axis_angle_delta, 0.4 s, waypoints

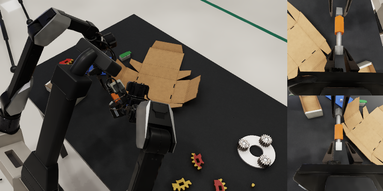R 310 45 109, 26 74 -63, 96 -23 13, 35. L 334 156 105, -16 -66 -74, -98 22 1, 22. Camera -106 -516 964, 45 47 -76, 72 -69 0

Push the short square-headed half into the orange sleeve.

right position: -1.1 -3.5 3.0; rotation: 0.00 -0.33 -0.95 0.2; gripper: 3.5
left position: 0.0 0.1 0.0; rotation: 0.62 -0.25 0.74 0.1; gripper: 0.0
